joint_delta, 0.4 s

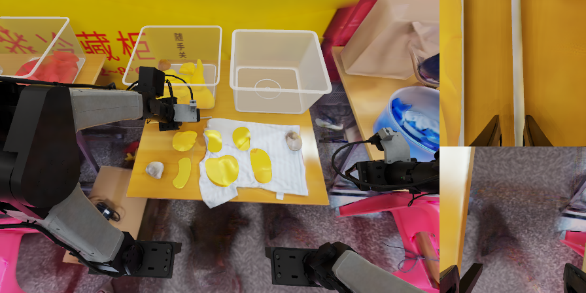R joints -42 77 47 -46 -17 -48, 227 -366 76, 37 7 -93, 14 -99 -2, 75. L joints -5 110 62 -14 11 80, 430 164 12, 45 -22 -86, -89 -9 -44, 18. Camera 58 -4 547, 44 4 -90, 4 -100 -2

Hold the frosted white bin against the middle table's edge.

R500500500500500500501 L506454493461515485501
